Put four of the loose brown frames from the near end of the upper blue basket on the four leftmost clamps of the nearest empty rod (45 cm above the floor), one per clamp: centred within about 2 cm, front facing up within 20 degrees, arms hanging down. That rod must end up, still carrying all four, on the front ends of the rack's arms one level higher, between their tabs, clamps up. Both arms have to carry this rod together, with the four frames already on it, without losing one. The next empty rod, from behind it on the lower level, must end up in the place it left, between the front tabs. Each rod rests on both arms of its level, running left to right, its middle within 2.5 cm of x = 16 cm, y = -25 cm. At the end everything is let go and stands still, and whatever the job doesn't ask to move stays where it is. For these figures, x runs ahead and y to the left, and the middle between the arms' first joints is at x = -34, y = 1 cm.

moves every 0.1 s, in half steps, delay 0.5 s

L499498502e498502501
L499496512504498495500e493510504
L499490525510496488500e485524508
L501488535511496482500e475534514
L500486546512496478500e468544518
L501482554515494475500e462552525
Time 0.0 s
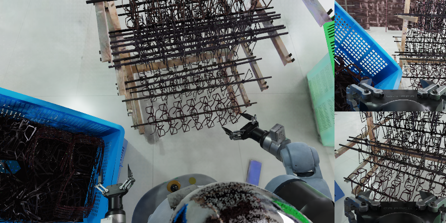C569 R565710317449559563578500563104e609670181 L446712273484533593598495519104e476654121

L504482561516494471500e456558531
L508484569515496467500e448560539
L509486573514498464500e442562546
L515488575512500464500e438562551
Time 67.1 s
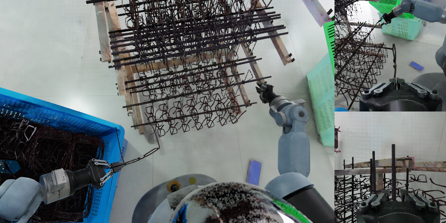C569 R609727372491557582516582445025e604696224 L468679270574556538548497412004e391598164

L538484542486476454497
L531490546485474456497
L527494543483476458497
L524498540481478457497
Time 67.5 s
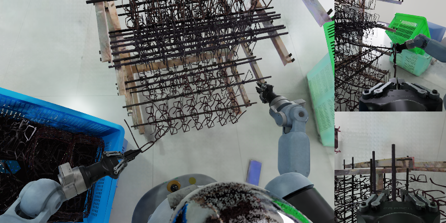C569 R609727372491557582516582445025e604696224 L481672282580528553560472425004e387612168

L522500541481478457497
L518508540476480458497
L516512540474480458497
L514518539474482460497
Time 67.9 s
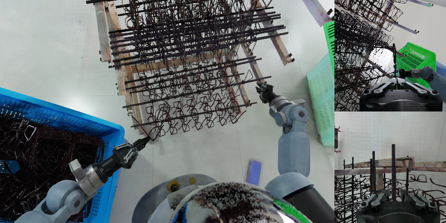C569 R609727372491557582516582445025e604696224 L486669291576512564560448439004e385625171

L516522538472484459497
L515528537470486460497
L517530536470488460497
L518534534470490460497
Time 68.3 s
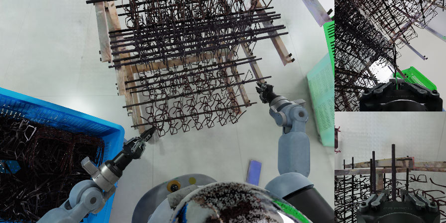C569 R609727372491557582516582445025e604696224 L489669301566500575547422459004e387642175

L519538534467490462497
L516542540470494467497
L515540544475496472497
L498544558487498486497
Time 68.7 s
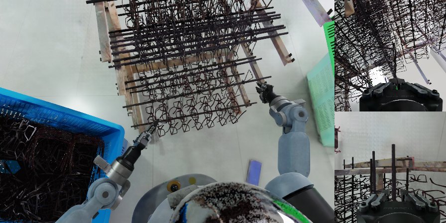C569 R609727372491557582516582445025e604696224 L492674309557499582524405482004e392657179

L489544568
L478552573
L476554570
L487558563
